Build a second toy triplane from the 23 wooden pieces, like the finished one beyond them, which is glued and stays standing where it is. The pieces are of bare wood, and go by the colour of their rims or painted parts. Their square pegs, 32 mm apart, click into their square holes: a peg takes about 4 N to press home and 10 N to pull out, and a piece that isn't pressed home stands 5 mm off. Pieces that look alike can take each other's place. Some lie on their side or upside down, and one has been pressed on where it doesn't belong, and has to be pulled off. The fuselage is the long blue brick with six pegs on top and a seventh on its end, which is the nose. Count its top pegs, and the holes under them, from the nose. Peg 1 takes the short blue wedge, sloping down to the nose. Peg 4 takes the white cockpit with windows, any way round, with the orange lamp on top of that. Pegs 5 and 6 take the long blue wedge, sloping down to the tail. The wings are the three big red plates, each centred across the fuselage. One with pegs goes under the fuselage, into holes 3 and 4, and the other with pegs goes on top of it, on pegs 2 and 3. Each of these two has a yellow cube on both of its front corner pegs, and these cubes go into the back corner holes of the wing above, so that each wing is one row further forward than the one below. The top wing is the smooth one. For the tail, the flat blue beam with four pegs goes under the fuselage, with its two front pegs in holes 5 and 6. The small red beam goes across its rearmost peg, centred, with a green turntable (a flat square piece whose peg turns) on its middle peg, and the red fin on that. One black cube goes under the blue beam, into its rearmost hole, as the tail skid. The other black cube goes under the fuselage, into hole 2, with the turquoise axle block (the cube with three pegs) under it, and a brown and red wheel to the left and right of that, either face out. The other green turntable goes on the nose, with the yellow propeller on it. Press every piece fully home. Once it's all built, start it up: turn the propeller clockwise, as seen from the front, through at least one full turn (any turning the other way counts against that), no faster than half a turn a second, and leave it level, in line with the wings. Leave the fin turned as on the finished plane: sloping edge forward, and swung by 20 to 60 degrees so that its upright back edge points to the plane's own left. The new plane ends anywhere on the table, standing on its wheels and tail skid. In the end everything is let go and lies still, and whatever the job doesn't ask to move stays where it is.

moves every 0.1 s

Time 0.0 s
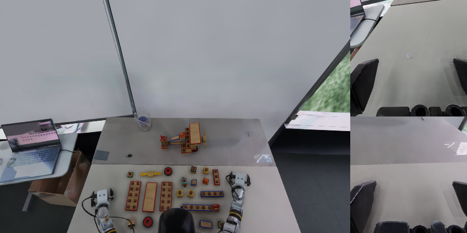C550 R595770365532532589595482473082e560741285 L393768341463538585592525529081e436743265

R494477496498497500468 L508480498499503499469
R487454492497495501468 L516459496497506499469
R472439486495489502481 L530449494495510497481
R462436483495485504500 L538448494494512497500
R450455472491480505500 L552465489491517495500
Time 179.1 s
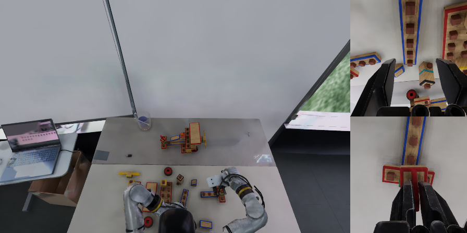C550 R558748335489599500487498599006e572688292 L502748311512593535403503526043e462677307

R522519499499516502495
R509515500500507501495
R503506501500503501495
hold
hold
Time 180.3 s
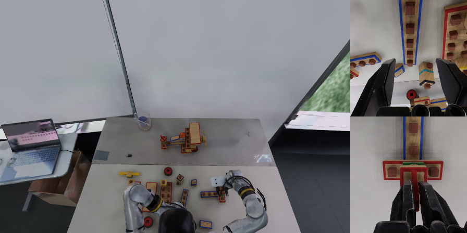C550 R562753335487599500497500600006e573690292 L502748311512593535403503526043e462677307

hold
R500501501
R500502501
R500503500
R500503500
R500502500
R500502499
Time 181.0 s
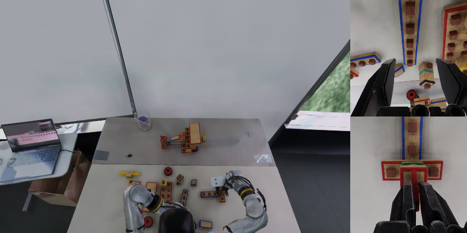C550 R562753335487599501498499600006e573690292 L502748311512593535403503526043e462677307

R500502499
R500502498
hold
hold
hold
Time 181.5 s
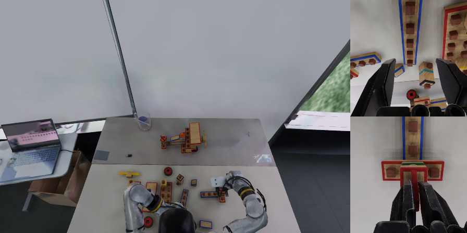C550 R562754334487599500498499600006e573690292 L502748311512593535403503526043e462677307

hold
R501504498499500500495
R501507497
R501509496498500500495
R501511494496500499495
R501509494494500499495
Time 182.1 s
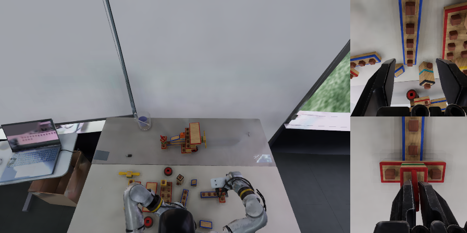C550 R562756334487599500497499600006e573691292 L502748311512593535403503526043e462677307

R500505496493500500495
R501505495495501498495
R501505494497501496495
R500505494500500496495
R501505494502499497495
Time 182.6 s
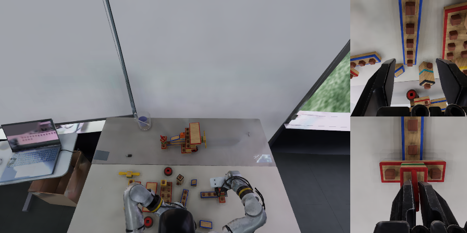C550 R562756335489599500499500600006e573691293 L502748311512593535403503526043e462677307

R501505494503499500495
R502506495502499502495
R502505495499499503495
R502506496496499504495
R501505496494500503495
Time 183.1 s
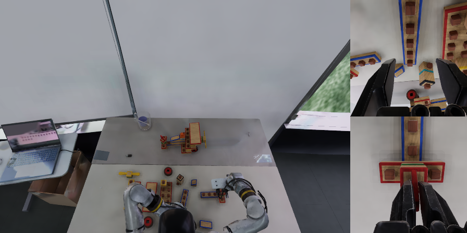C550 R562756334485599502498497600006e574691291 L502748311512593535403503526043e462677307

R502505496492500501495
R501505495492500498495
R500505495493500496495
R500505494497501497495
R501505494500501498495
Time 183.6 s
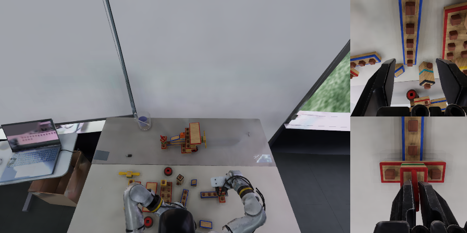C550 R562756335486599498499501600006e573691293 L502748311512593535403503526043e462677307

R500501497502500499495
R499496501502499499495
R499497501
R500498501
R501497502
